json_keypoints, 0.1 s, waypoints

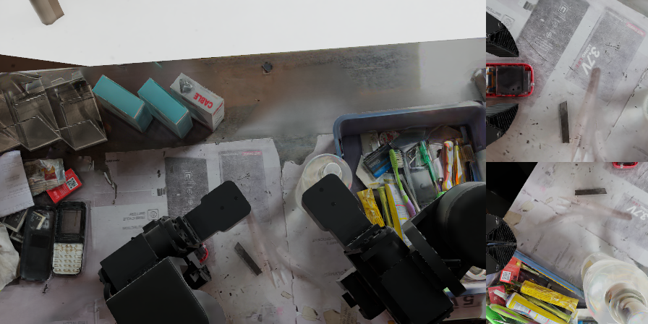R 160 -111 111, 0 0 -100, 54 -84 0, 0. L 218 127 33, 5 -10 -99, -86 -51 1, 59. Camera 170 44 916, 20 -2 -98, -8 -100 0
{"right": {"points": [160.6, -111.1, 231.3, 154.6, -103.1, 111.3, 165.5, -119.8, 111.3]}, "left": {"points": [211.6, 139.1, 152.3, 184.3, 106.8, 33.3, 251.9, 146.8, 32.8]}}

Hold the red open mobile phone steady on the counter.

{"right": {"points": [159.9, -111.7, 230.6, 154.0, -103.6, 110.6, 165.0, -120.3, 110.6]}, "left": {"points": [181.8, 186.8, 146.5, 165.0, 132.3, 32.8, 237.4, 175.9, 32.6]}}
